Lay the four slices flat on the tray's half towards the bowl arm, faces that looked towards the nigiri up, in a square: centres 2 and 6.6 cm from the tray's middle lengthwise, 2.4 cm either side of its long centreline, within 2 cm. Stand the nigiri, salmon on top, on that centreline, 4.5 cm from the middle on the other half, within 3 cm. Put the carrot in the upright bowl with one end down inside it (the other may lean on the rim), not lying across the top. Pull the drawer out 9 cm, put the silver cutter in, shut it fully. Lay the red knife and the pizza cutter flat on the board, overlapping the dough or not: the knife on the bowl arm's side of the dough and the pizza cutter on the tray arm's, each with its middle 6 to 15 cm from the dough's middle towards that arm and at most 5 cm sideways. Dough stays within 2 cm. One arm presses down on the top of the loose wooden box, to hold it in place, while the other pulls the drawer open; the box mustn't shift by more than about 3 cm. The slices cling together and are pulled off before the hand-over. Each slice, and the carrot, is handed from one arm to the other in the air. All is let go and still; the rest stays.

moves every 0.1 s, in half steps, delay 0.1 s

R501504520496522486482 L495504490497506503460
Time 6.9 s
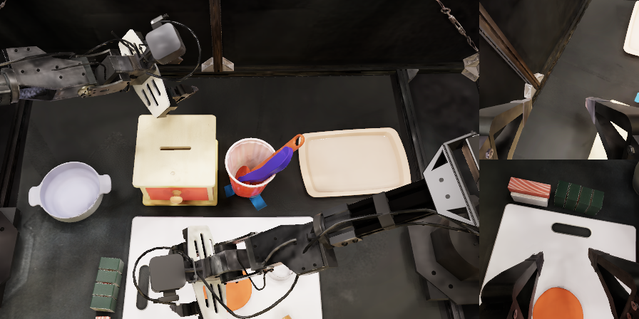C564 R472702284433574492479492598057 L478676378562562547453481586058

R499506540493544475482 L491508481492512506460
R496502553494558471490 L483512468486518509460
R490496559496564472500 L478510461481520509475
R489494560502570477500 L470514441472532513490
R489494560506574481500 L462520423467542519500
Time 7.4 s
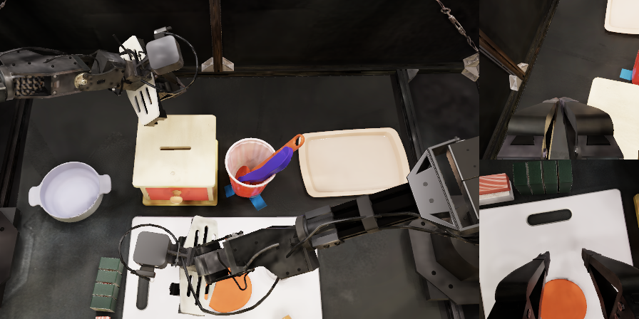C564 R473705293451586510517498598040 L475681372562572533470483594000

R490492559512574489500 L459528420464544522500
R491490551515572495500 L464532421466544520500
R491490549520572505500 L478532450478528512500
R490488547523572510500 L492534479489512503500
R488486549528570517500 L497532494
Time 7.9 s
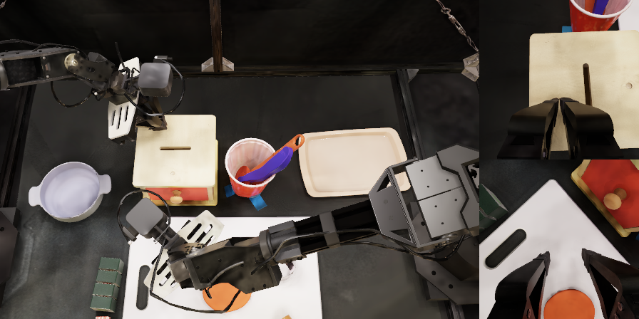C564 R473708306474587541570488571040 L467688357554584498501501600000

R490486547529568521500 L494530497
R491486546531568525500 L496518499
R491484546531566528500 L496512499
R494484543531562528500 L496510499
R492482541531560528500 L494512497
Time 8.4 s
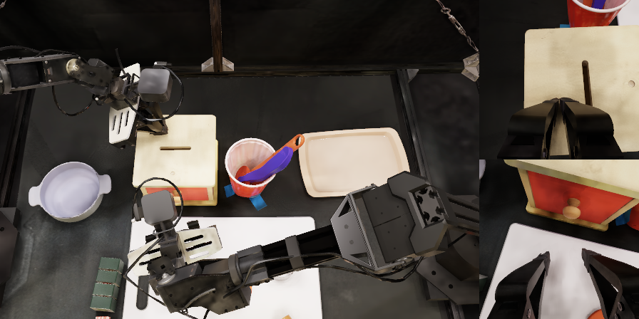C564 R473709317492573568597491521040 L467691357556583498501502600000

R491482527522538520500 L494512497
R494482516512516511500 L496512499
R493480507505504507500 L496512499
R492478506503502506500 L496512499
R492478506503502506500 L496512499
